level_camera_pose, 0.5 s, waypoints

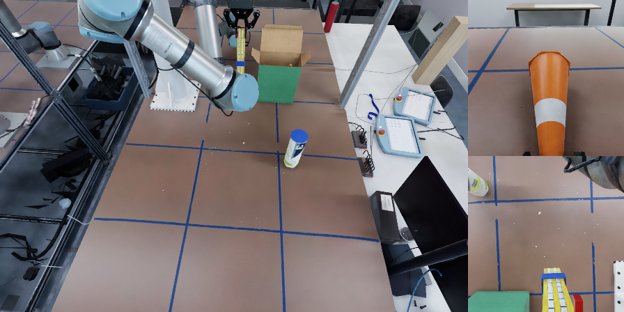R 27 504 944, 0 100 0, -100 0 9, 33. L 41 976 1695, 11 53 84, 99 0 -13, 47. Camera 995, 0 82 57, 100 0 0
R507626486500600500400500509033 L510744674511553584599500487047

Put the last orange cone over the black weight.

R507626486500600500400500509000 L510745675512553584599500487000
